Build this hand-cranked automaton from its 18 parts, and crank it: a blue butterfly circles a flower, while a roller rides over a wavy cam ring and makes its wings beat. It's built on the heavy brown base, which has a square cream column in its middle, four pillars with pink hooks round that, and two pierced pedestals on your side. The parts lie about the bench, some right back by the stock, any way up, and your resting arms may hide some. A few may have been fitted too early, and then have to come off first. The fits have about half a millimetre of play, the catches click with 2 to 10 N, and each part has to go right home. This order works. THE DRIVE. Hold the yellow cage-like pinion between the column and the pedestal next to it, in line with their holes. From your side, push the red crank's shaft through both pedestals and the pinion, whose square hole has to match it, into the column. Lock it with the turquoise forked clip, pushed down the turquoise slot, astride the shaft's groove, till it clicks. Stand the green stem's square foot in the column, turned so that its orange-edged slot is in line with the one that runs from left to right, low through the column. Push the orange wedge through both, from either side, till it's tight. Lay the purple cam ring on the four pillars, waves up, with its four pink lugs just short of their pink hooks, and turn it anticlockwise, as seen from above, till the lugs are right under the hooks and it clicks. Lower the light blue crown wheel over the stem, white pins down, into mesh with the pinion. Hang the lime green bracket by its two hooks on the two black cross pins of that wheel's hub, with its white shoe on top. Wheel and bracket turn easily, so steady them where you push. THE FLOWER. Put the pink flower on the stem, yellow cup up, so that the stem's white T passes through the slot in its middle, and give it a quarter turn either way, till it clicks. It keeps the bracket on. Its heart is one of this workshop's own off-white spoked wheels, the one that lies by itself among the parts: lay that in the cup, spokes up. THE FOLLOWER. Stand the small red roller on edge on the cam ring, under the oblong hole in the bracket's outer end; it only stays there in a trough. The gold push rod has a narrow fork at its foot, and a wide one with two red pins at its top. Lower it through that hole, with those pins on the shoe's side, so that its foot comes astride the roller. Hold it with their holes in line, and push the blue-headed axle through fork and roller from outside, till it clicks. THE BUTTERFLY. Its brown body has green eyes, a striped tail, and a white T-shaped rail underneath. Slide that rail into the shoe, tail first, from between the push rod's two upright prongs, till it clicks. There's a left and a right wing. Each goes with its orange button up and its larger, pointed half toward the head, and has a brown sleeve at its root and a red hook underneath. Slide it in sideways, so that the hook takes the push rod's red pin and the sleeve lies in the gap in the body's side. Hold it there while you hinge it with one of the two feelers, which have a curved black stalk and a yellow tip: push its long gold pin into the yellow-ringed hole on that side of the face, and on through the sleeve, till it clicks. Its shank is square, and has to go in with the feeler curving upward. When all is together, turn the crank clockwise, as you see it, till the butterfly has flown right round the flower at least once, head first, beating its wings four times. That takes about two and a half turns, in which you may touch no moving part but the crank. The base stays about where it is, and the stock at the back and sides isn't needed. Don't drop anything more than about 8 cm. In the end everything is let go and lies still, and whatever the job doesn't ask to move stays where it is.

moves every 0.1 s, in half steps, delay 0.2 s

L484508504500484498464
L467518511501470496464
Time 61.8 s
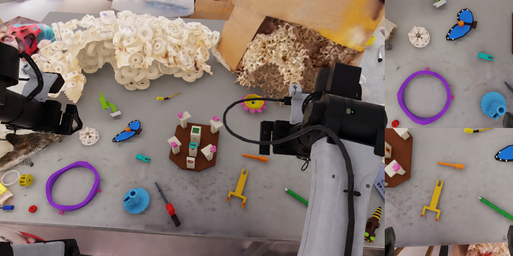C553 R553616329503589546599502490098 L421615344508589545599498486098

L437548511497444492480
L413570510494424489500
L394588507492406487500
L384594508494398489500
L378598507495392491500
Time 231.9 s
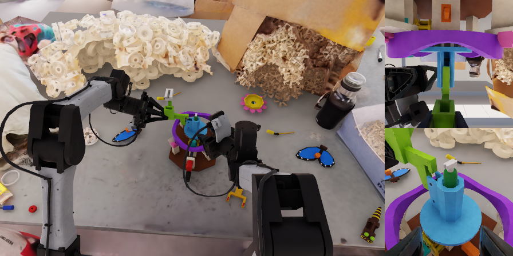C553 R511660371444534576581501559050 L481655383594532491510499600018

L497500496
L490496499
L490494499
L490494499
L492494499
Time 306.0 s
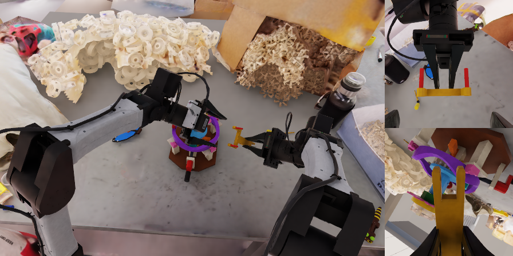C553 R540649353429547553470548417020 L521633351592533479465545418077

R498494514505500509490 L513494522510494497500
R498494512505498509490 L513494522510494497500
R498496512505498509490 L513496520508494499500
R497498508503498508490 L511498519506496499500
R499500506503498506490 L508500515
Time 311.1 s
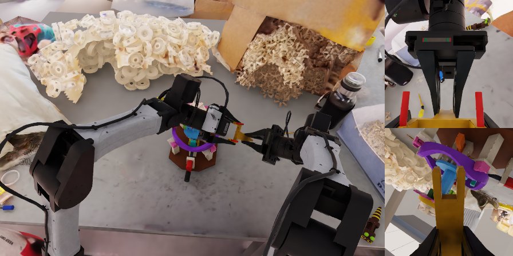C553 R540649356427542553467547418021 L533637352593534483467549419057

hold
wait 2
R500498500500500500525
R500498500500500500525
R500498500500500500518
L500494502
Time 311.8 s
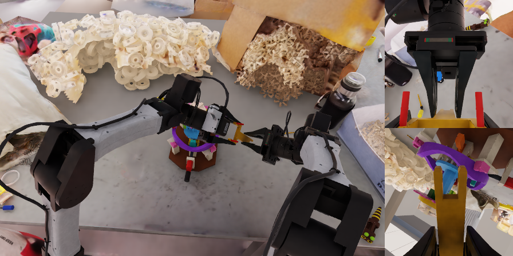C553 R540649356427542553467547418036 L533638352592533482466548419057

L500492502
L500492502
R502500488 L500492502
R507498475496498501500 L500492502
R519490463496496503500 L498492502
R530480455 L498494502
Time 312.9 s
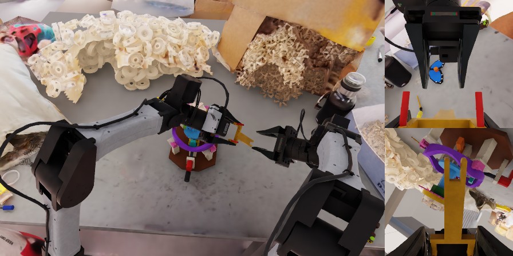C553 R548644352428544554469549419045 L533638352593533481466548419057

R495500491497500508500
R495500493497500508500
R495500493497500506500
R497502494499500506500
R497502496
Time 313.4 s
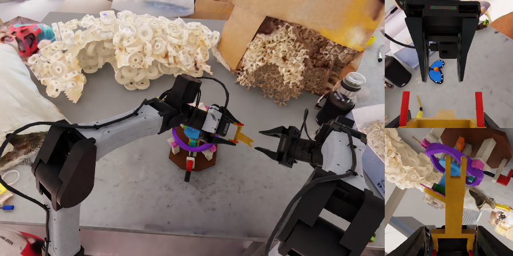C553 R548643351428544554469549418045 L533638352593533481466548419057

R500504498
R500506498
R500506498
R500504498
hold
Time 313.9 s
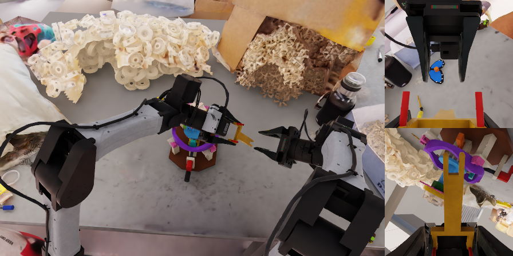C553 R548643350427542553468548418045 L533637352593533481466548419057

hold
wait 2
L483502496489490510490
L467502494478482519490
L434480487466468529490
L411458484456456534490
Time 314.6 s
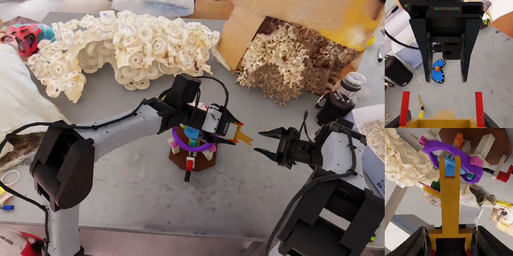C553 R548644350427542553468547418045 L532637352592534483467548418057

L389440489451442539490
L380434496449432539490
L389456515445422540490
L402472536443412540490
L415494558443404538490
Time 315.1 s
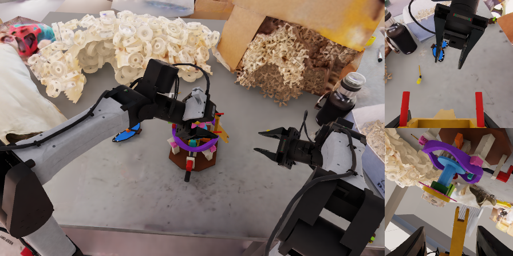C553 R548644350427542553468547418045 L516622349588547501487527405057

L421510571442396536490
L422516575448392531490
L424522581451388529490
L425532583457386524490
L424534581461382522490
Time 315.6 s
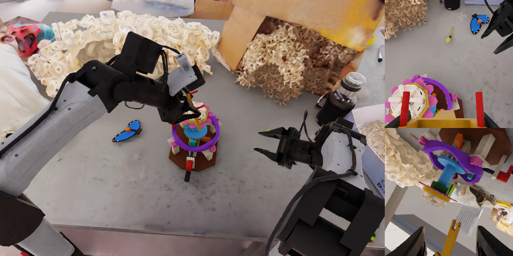C553 R548644350427542553468548418045 L502613358569564532539505408057

L422528579470382518490
L422518577480382515490
L431516574489392510490
L439518571497400506490
L458526564500422502490
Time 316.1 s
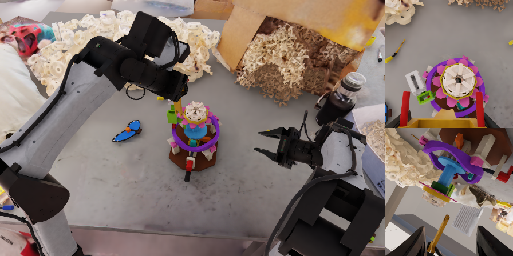C553 R548644350427542553468548418045 L490610373534575557587497451057

L478534558504442499490
L489544538502466502490
L498548527502482502490
L502552516499490504490
L499534508501492504490
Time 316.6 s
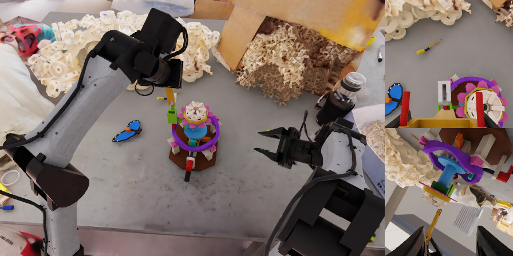C553 R548644350427542553468548418045 L484613382512575566599497486057

L499500508506494499490
L497490508508494499490
L497488508506494499490
L495494507504494501490
L495496507504494501490
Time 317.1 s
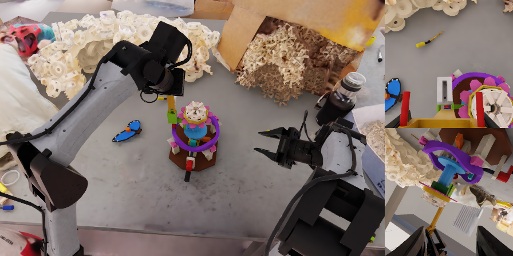C553 R548644350427542553468548418045 L485619382510577564599498487057

L495496507504494501490
L497496506504494501490
L499498504
L501498504
hold
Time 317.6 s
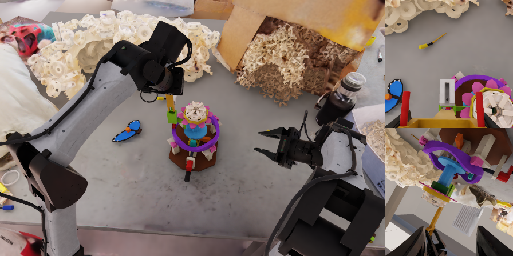C553 R548644350427542553468548418045 L484619383508576565599499489057

hold
hold
L504506501
L504510501498502500490
L506518503496502503490
L506526503492502503490
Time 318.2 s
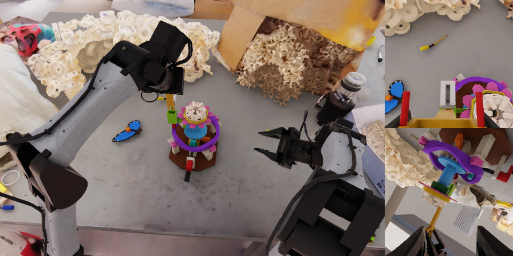C553 R548644350427542553468548418045 L484618383507575566600499490057

L506532503493502505490
L507536505491502505490
L507538505491502505490
L507540505491502505490
L506536503491502505490
L506534503491502505490
L506534503491502505490
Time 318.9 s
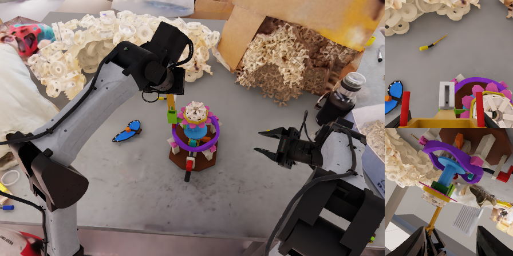C553 R548644350427542553468548418045 L485619383507575566600499490057

L505534503493502505490
L504530501493502505490
L504526499493502505490
L504522499494502503490
L502518498494502503490
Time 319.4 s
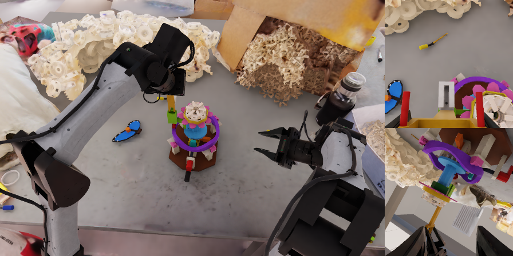C553 R548644350427542553468548418045 L485621384506576565600500491057

L502518498494502503490
L502518498494502503490
L502516498494502503490
L502516498494502503490
L501516496494502503490
L501516496
L499516496
L500494498500500500490
L498472502508500497490
L498468500505502495490
L498466498503506494490
L494474497501506494490
L491482495499506494490
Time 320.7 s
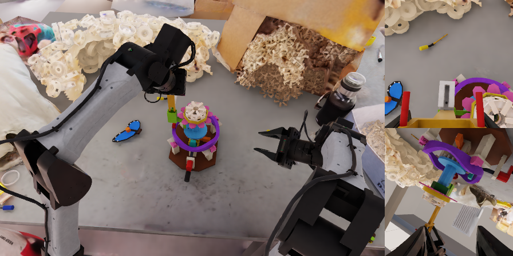C553 R548644350427542553468548418045 L485621385506576565599501490057

L491482495501504494490
L493480495501502494490
L495480493
L495478493503502495490
L495478493503502495490
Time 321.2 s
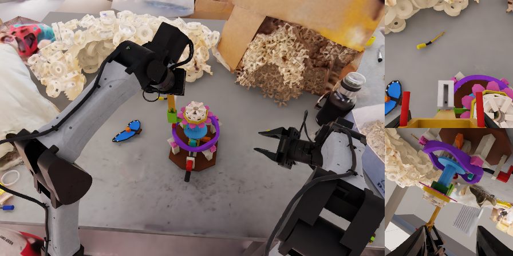C553 R548644350427542553468548418045 L485621385508577563599500487057

L495478493503502495490
L495480493503500495490
L495480493
L497478494505500495490
L495472497507500495490
L498474498507500495490
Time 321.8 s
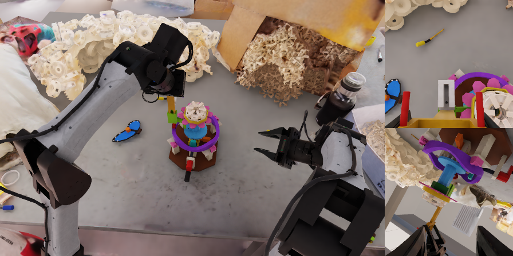C553 R548644350427542553468548418045 L485622384509578562599500486057

L498476500506498497490
L498476500506498497490
L498480500
L498480500
L498480500
L498482500
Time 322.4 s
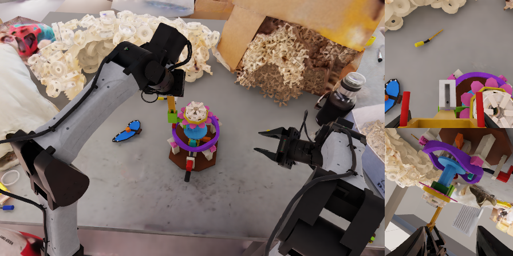C553 R548644350427542553468548418045 L485622384510578562599498486057

L498490502
L499508504
L501524506497500505490
L501528506495500507490
L501528506495500505490
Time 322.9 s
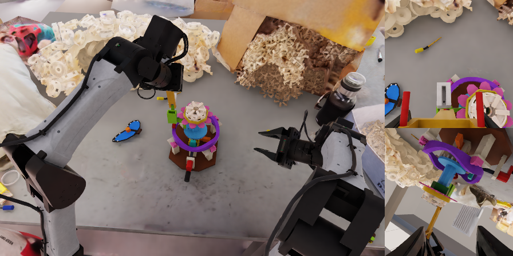C553 R548644350427542553468548418045 L485616383513574566599496486057

L501526506495500505490
L501526506495500505490
L501524506497500505490
L501522506
L501514504
L503500506
L501494504
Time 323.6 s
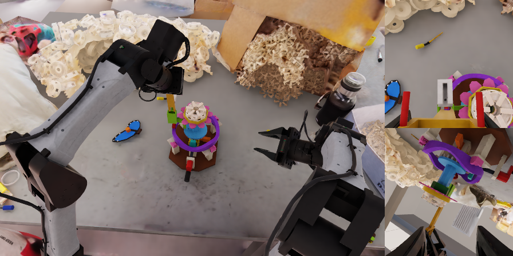C553 R548644350427542553468548418045 L485619383511577563599498486057

L501492504
L503492504
L500494502
L500496502
L500496500
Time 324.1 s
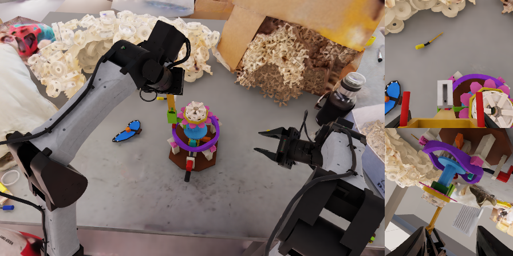C553 R548644350427542553468548418045 L485619383511576564599498486057

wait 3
L498502500498498500490
L498506500
L496510503496498503490
L496516503
L497520505494498503490
L497526505495498505490
L499530504493498505490
L501530504493498505490
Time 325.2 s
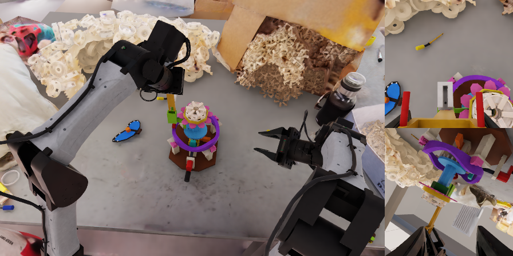C553 R548644350427542553468548418045 L485620384510576564599498486057

L501526504492500503490
L500522502494500503490
L500514500
L500512498
L500512498
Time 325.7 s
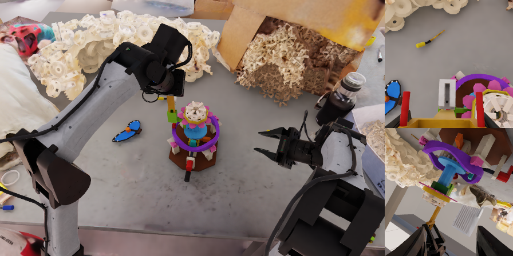C553 R548644350427542553468548418045 L485623385509578563599500487057

L500512498
L500512498
L500510498
L500510498
L500508498
L500504498
hold
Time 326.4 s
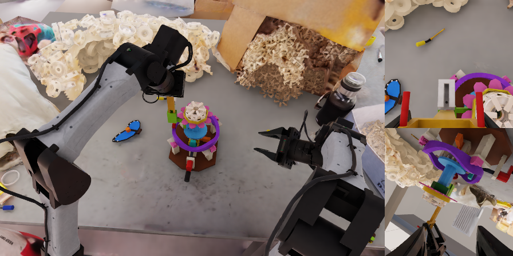C553 R548644350427542553468548418045 L485624385508578562599500487057

hold
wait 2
L494524489489500506509
L489550479479500511500
L494556485487498512500
L497560490493496511500
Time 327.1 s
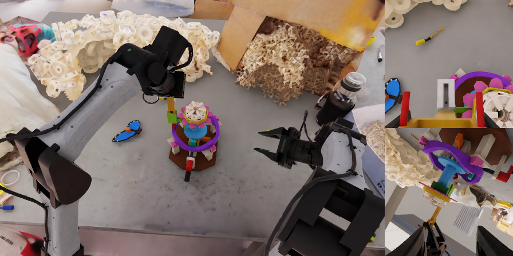C553 R548644350427542553468548418045 L485624385508579561599500487057

L494564489493498511500
L492544487497498508500
L492534483497500506500
L492530485495500509500
L492522489497502506500
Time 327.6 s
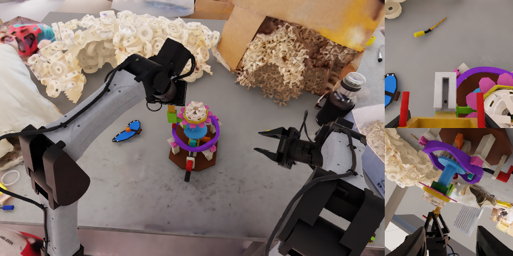C553 R548644350427542553468548418045 L485633385506580559599502488058

L493512493499504504500
L495512495501508504500
L499512496502510502500
L499512496502510500500
L500514498502510500500
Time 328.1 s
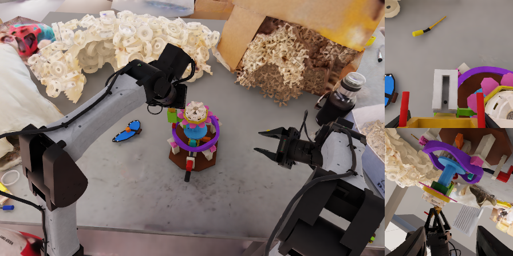C553 R548644350427542553468548418045 L485636385506580560599502487058

L500506500502508500500
L498496500504506499500
L498488498506504499500
L498484498506504499500
L497482496506502499500
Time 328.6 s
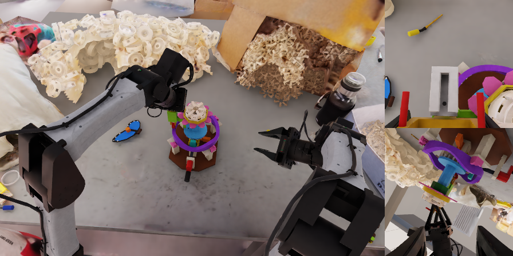C553 R548644350427542553468548418045 L485640386508580560599502484057

L497484496
L495482497
L495482497
L495482497
L495482497
L496484499
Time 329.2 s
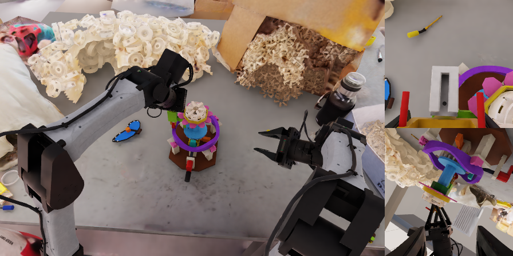C553 R548644350427542553468548418045 L485640386509579560599502483057

L498484500
L498484500
L498486500
L498486500
L498490502
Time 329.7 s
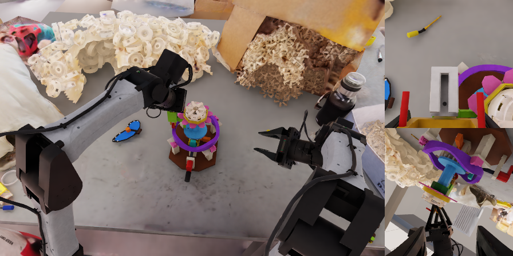C553 R548644350427542553468548418045 L485639385509579560598502482057

L498496502
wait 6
L520502495495502493500
L539504487492506487500
L535510487490506489500
L529518488489504491500
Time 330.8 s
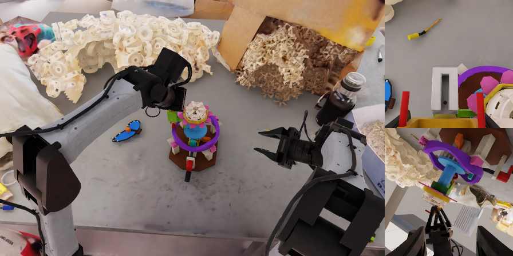C553 R548644350427542553468548418045 L485638385510578561598501482057

L521524491489504495500
L515530494489502495500
L508534497492502499500
L500540498492500503500
L500544498492500503500
L498540498493500505500
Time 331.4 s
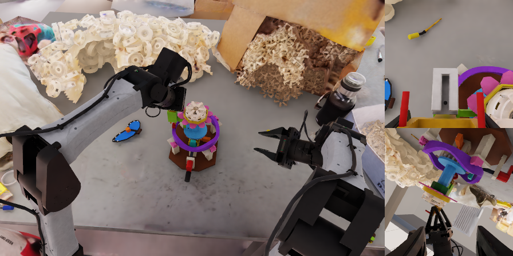C553 R548644350427542553468548418045 L485638385510578561599501483057

L498532498494500503500
L498526498
L498526498494500503500
L497526496494502503500
L497526496494502503500
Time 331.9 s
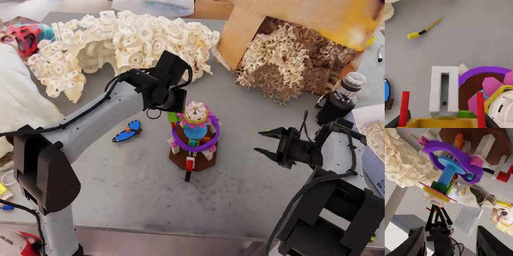C553 R548644350427542553468548418045 L485640385509578562599501483057

L497526496492502503500
L497526496492500503500
L497526496492500503500
L497526496492500503500
L497524496492500503500
L497524496492500503500
L497524496492500503500
L497524496492500503500
L497522496492500503500
L497522496494500503500
L497522496494500503500
L512488498501506494500
L524456501508514487500
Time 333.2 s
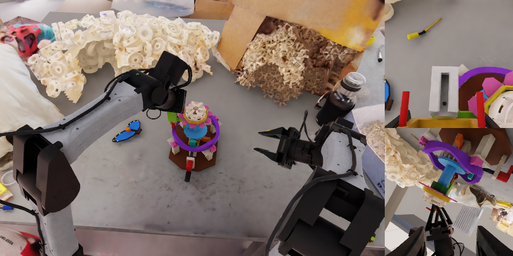C553 R548644350427542553468548418045 L485640386510578562599501483057

L524462495504512487500
L521468491503510490500
L519486489501508494500
L514506488495508497500
L514508496499506496500
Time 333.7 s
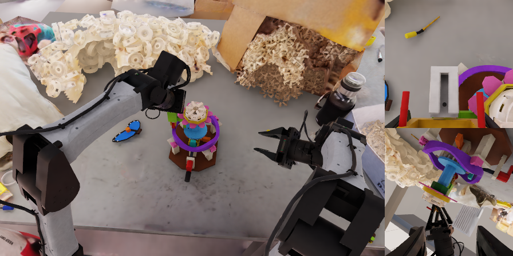C553 R548644350427542553468548418045 L485640386511579561598500481057

L513506504501504496500
L514506500
L513504494500506498500
L507496495502502500500
L499496496502500502500
